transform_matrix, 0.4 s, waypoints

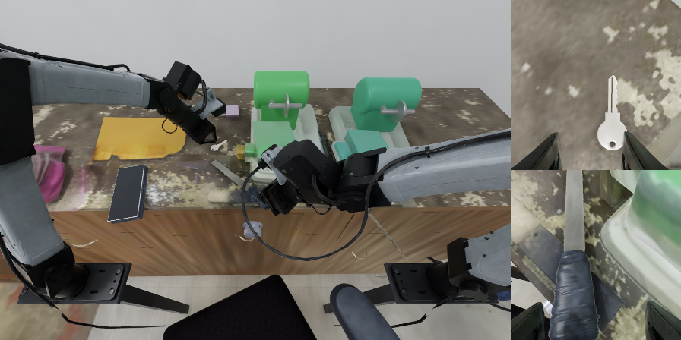R 200 -34 68, 46 48 -75, 70 -71 -3, 66. L 404 148 46, 33 -34 -88, -74 -67 -2, 40. Camera -80 6 535, 58 0 -81, 0 -100 0
right matrix: 0.551 0.699 0.456 0.200 0.513 -0.714 0.476 -0.034 0.659 -0.029 -0.752 0.068; gripper: 0.066
left matrix: 0.585 -0.741 0.329 0.404 -0.661 -0.671 -0.337 0.148 0.471 -0.020 -0.882 0.046; gripper: 0.040

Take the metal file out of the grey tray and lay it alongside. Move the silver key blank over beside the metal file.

right matrix: 0.560 0.722 0.406 0.213 0.587 -0.692 0.421 -0.005 0.585 0.003 -0.811 0.048
left matrix: 0.586 -0.760 0.281 0.424 -0.689 -0.650 -0.320 0.114 0.426 -0.006 -0.905 0.019; gripper: 0.030
